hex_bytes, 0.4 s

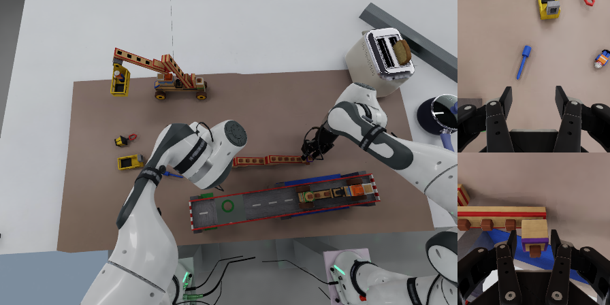R 351 886 186, -27 81 -52, 93 36 7, 47. L -148 774 149, -50 87 -3, -7 0 100, 57. Camera 934, 1 97 23, 100 -1 0

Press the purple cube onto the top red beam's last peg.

7C27FF78D80080080074C800800800800800800586
